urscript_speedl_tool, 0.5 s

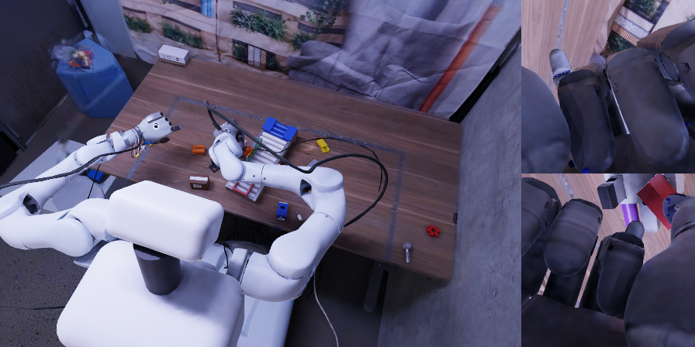R -112 1083 776, 32 93 15, 5 15 -99, 23, tips -49 -148 238, -45 -177 238, -19 -135 144, 4 -133 146, 21 -137 140. L -349 1083 836, -5 72 70, 70 -47 53, 50, tips -86 136 217, -86 199 218, -35 142 113, -14 142 110, 7 145 107. Camera 1221, 0 86 51, 100 0 0

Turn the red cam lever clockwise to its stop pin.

speedl(in_tool([0.006, -0.006, -0.043, 0.00, -0.35, -0.01]), a=5) # right
rq_move(189) # right
set_thumb([0.000, 0.000, 0.000]) # right
set_index([0.000, 0.000, 0.000]) # right
set_middle([0.000, 0.000, 0.000]) # right
set_ring([0.000, 0.000, 0.000]) # right
set_little([0.000, 0.000, 0.000]) # right
speedl(in_tool([0.000, 0.000, 0.000, 0.00, 0.00, 0.00]), a=5) # left
rq_move(121) # left
set_thumb([0.000, 0.000, 0.000]) # left
set_index([0.000, 0.000, 0.000]) # left
set_middle([0.000, 0.000, 0.000]) # left
set_ring([0.000, 0.000, 0.000]) # left
set_little([0.000, 0.000, 0.000]) # left
